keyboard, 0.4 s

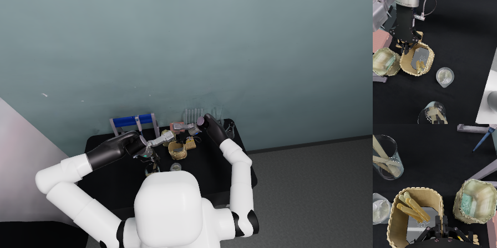R -74 1045 670, -69 72 -5, -16 -9 98, 3. L -172 921 482, 23 94 26, 50 11 -86, 1. Camera 1213, -1 79 62, 100 1 0

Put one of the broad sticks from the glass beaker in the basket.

R> x3 L> d4 r3 w7 i1 l2 x1
